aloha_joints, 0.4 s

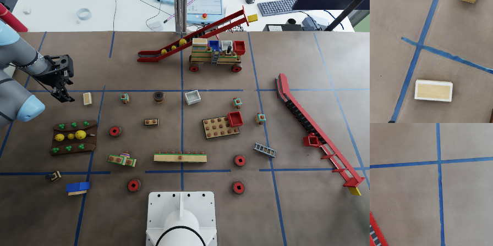R joints 91 -98 97 -89 139 2, 435 -814 213, 0 10 -100, -4 -99 -10, 88. L joints -57 -105 -88 -107 -126 29, 548 484 82, 0 0 -100, -96 -27 0, 88. Camera 184 -5 699, 32 -2 -95, -3 -100 1
[-0.987, -1.840, -1.541, -1.859, -2.201, 0.510, 1.00, 1.589, -1.704, 1.694, -1.549, 2.430, 0.037, 1.00]

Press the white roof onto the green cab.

[-0.971, -1.858, -1.522, -1.872, -2.193, 0.518, 1.00, 1.589, -1.704, 1.694, -1.549, 2.430, 0.037, 1.00]
